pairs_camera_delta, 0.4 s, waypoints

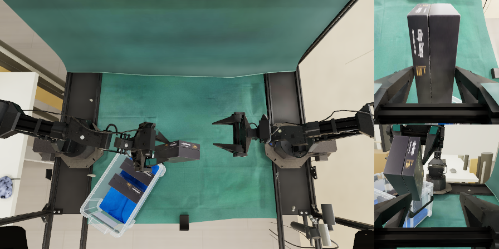R 100 31 781, -99 -2 -10, 0 -98 21, 65. L -70 87 755, 76 22 61, -4 96 -29, 51. Camera 1058, -1 -25 -97

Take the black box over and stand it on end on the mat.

R: position x=-18 y=+5 z=-3 rotation rx=-2.7 ry=-4.1 rz=-0.4 | L: position x=+10 y=-50 z=-2 rotation rx=+1.7 ry=+9.1 rz=-5.8 grip=-41
